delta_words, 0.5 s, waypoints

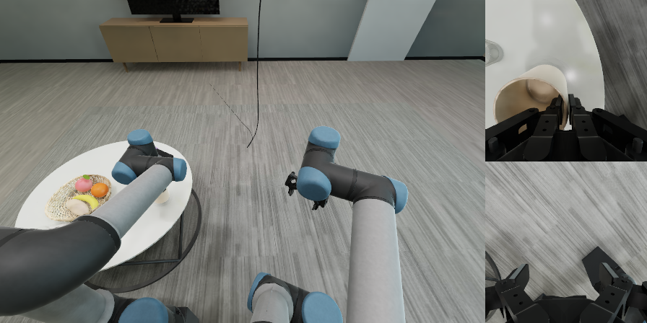R 217 630 419, 1 100 -1, 76 -1 -65, 85. L -358 752 567, 0 100 -1, 88 -1 -47, 7. Camera 881, 0 72 70, 100 0 0

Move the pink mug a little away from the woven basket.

R right 0 L right 30 down 7 away 17 close 7
